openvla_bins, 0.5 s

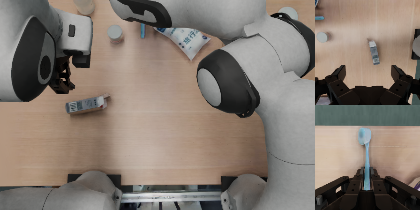R -54 -340 966, 1 20 98, 100 0 -1, 9. L -201 -88 623, 0 20 98, -2 98 -20, 85. Camera 905, -1 -19 -98

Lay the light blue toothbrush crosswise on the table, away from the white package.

129 140 94 129 123 102 1 128 128 128 128 128 128 255
